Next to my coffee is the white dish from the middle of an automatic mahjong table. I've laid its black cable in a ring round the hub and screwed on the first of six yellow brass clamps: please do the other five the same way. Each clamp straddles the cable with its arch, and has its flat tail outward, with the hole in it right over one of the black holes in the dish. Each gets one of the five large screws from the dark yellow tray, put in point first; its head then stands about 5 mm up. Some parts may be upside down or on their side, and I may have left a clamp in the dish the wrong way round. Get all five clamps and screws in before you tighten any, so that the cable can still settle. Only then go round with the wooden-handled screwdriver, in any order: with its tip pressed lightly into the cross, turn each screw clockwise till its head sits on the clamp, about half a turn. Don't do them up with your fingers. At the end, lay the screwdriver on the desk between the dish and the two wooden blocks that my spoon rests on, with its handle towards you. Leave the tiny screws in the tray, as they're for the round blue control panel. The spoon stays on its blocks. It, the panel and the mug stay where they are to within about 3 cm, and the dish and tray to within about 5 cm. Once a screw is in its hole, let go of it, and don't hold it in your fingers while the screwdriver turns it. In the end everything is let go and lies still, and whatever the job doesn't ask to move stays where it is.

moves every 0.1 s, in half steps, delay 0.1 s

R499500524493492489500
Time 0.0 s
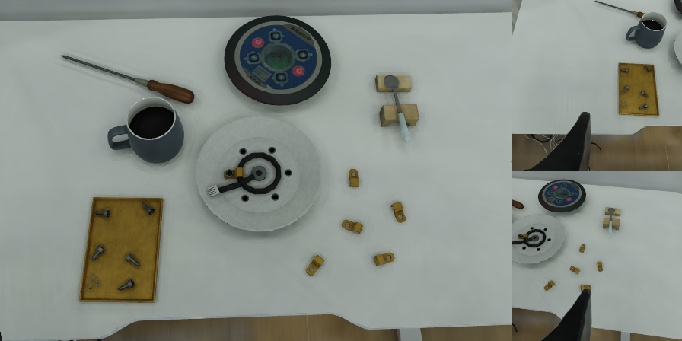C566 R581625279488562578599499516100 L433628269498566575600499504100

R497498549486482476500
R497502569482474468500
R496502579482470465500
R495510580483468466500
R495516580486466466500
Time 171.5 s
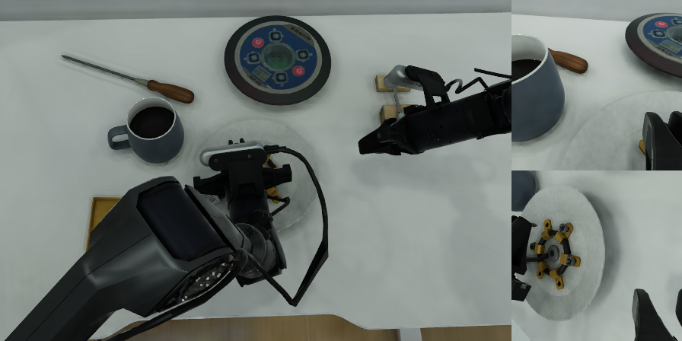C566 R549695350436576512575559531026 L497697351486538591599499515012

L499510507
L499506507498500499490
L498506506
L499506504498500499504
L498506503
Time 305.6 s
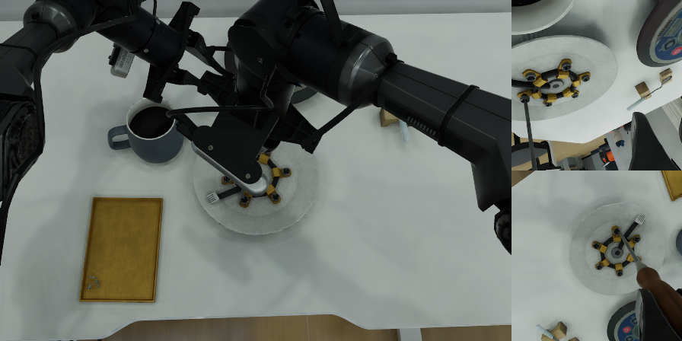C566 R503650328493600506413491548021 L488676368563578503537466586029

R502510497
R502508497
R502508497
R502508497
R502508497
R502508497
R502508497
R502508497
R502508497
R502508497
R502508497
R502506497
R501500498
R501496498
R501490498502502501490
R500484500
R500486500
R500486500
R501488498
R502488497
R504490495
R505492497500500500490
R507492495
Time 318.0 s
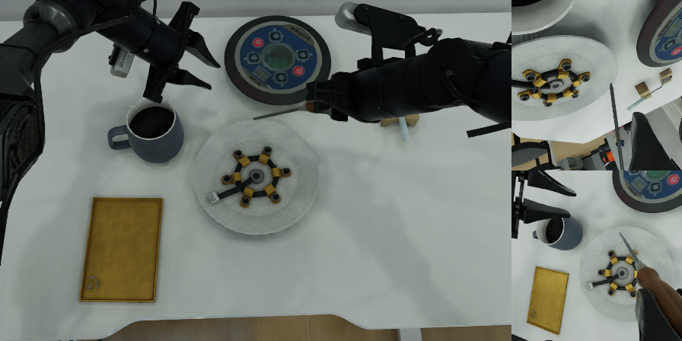C566 R529652344459581541591538516021 L488676368563578503537466586029

R548498556535514492490
R552506559537516486490
R543506549530514488490
R547514550529514482490
R552520554530514478490
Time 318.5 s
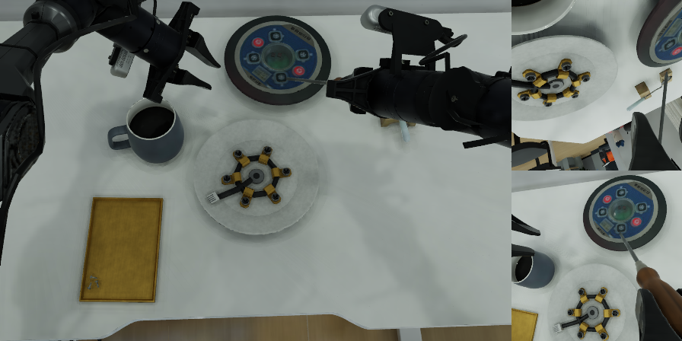C566 R537656352468575557594530514021 L488676368563578503537466586029

R544514548526512480490
R548522549524512476490
R550528550525514471490
R539522541521510476490
R534530535519508477490
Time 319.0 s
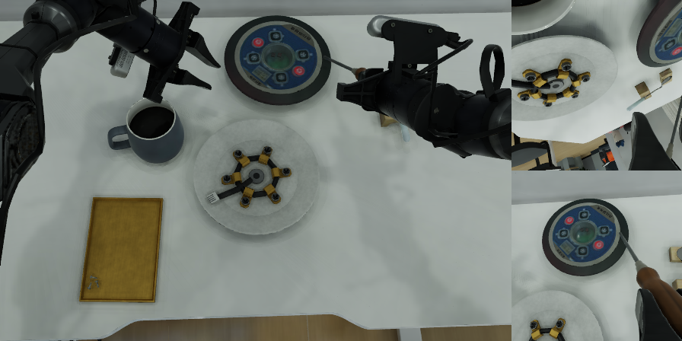C566 R547665361487570571599511508021 L488676368563578503537466586029

R529542534517508478490
R522532527516504482490
R508536522513500490490
R498542519511498496490
R497544510510498500506
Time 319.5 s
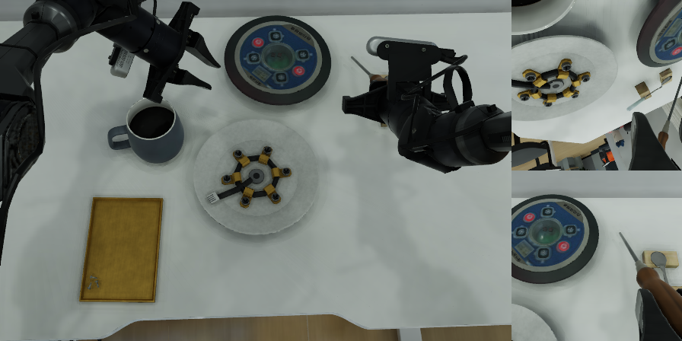C566 R552677364497567574600500505021 L488676368563578503537466586029

R499538507509498502500
R498534493509498502500
R497544478
R499554466
R499560463
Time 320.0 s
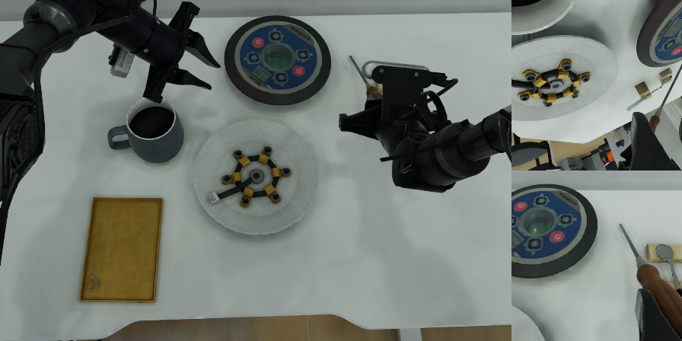C566 R552686362496564577600500505021 L488676368563578503537466586029

R499566463
R497568465
R498568468
R498564473
R496542482
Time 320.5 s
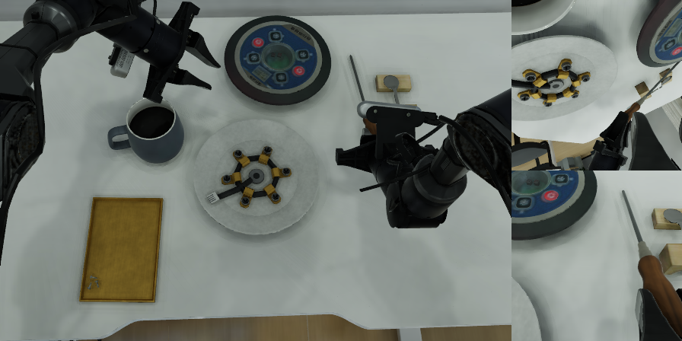C566 R553698356497563577600500505021 L488676368563578503537466586029

R496538486
R495536491
R496536489
R494524495
R491518498
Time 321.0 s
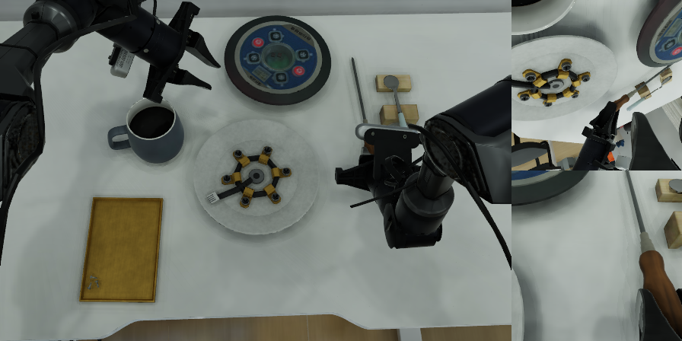C566 R554707352497564577600499505021 L488676368563578503537466586029

R492516501
R490518500499500502500
R492514501
R492512501
R492514501
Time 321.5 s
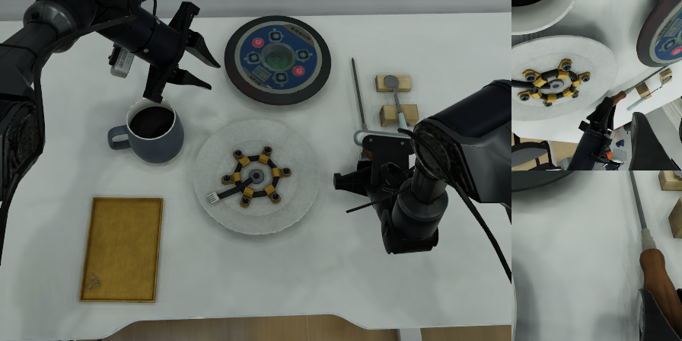C566 R553711352497564577600499504021 L488676368563578503537466586029

R492516501
R492512501
R492506501
R492500504
R492500504
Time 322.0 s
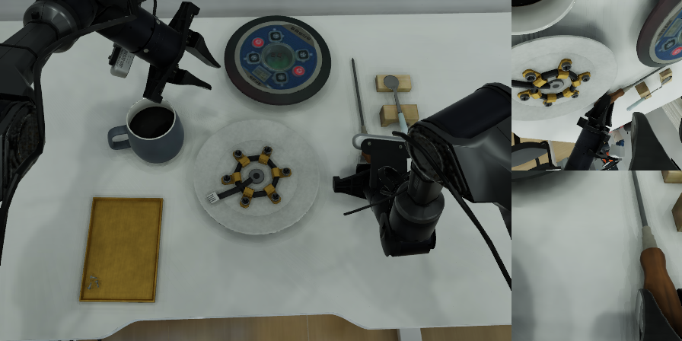C566 R553712352497564577600499504021 L488676368563578503537466586029

R493500502
R493500502
R493500502
R494500501
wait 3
R500500500500498500524
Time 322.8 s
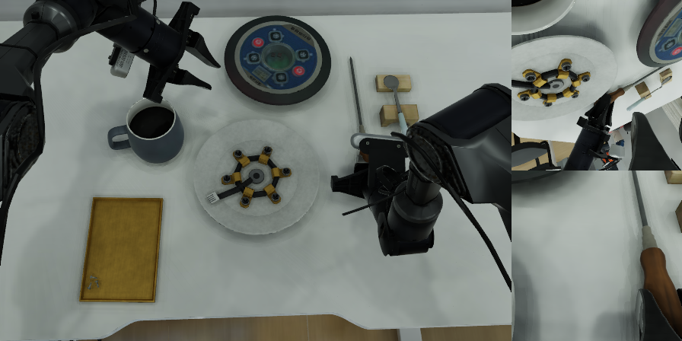C566 R553712352497564577600500505021 L488676368563578503537466586029

R500500500500498500524
R499498502502500501514
R500496503
R502496504
R502496504
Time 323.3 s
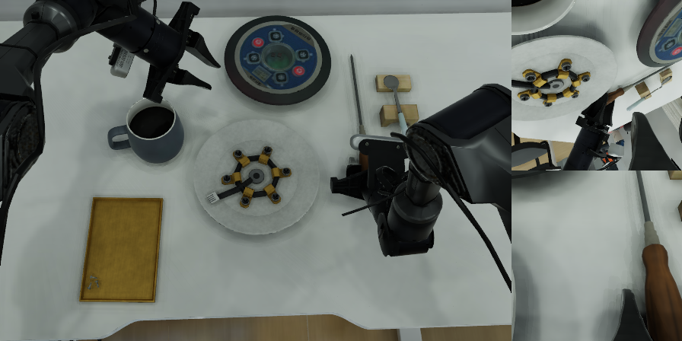C566 R552713351496565576600500505044 L488676368563578503537466586029

R502496504
R500474503
R500454500
R500432497
R503424492
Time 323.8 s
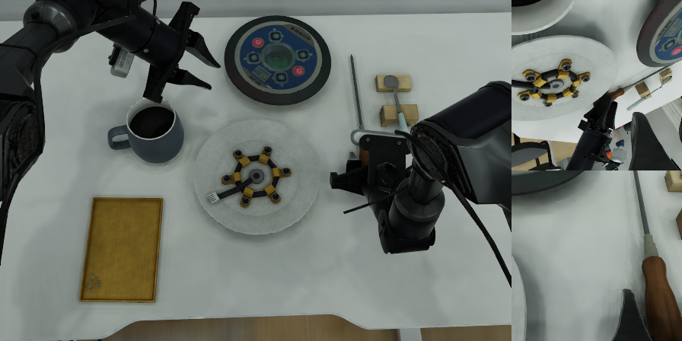C566 R552707353495563578600502505044 L488676368563578503537466586029

R505410481
R507396472
R508388468
R507386465
R508428473
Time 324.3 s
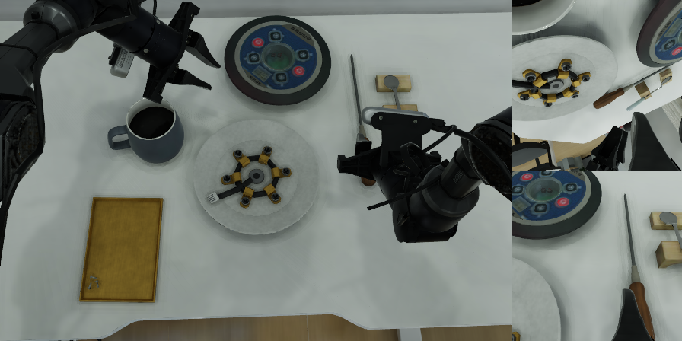C566 R552685349495562578600502505044 L488676368563578503537466586029

R508468481495500496500
R507496488495500496500
R505500491
R505500491
R503500492
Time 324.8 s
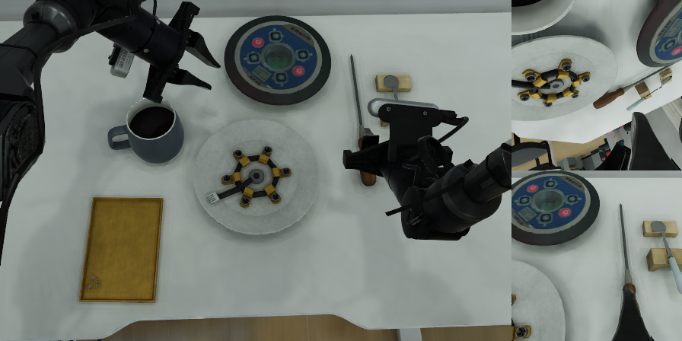C566 R552681348496563577600500505044 L488676368563578503537466586029

R502500494
R501500496
hold
hold
hold
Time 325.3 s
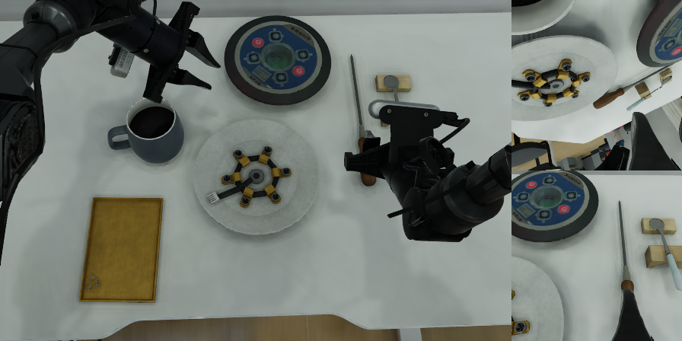C566 R553681347496564577600500505044 L488676368563578503537466586029

hold
hold
hold
hold
hold
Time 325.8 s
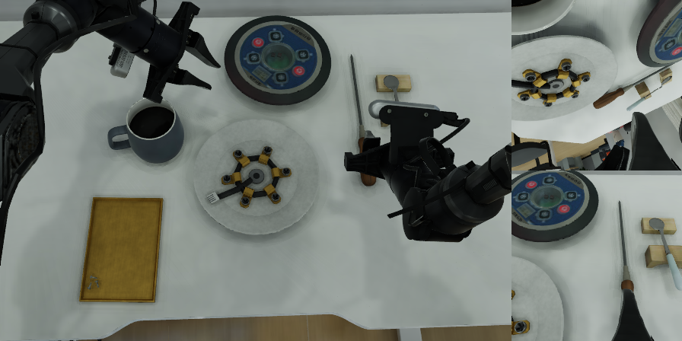C566 R553681347496564577600500505044 L488676368563578503537466586029

hold
hold
hold
hold
hold
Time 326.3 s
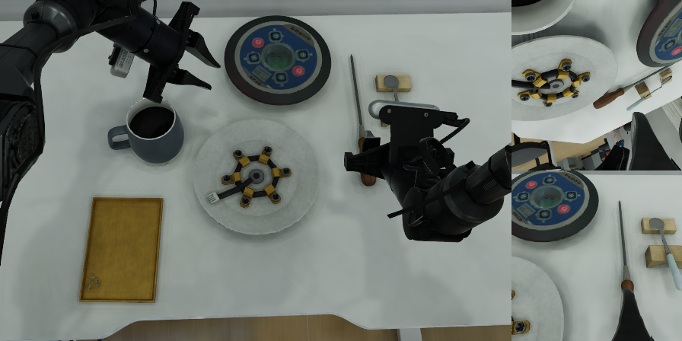C566 R552681347496564577600500505044 L488676368563578503537466586029

done
